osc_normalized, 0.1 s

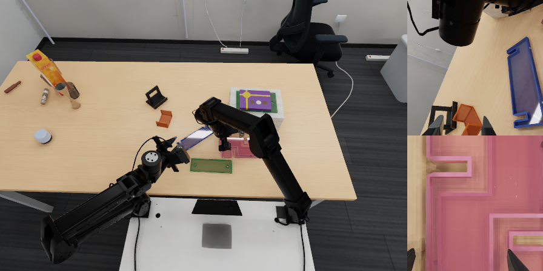R 314 -55 18, 0 -44 -90, -100 -1 1, 71. L 230 168 149, 89 -38 -26, -41 -39 -83, 28. Camera -189 31 905, 51 3 -86, 4 -100 -2

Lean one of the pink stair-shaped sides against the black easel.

[0.000, 0.000, 0.000, 0.000, 0.000, 0.000, 0.33, -0.007, -0.039, -0.003, 0.056, -0.040, -0.051, 0.37]
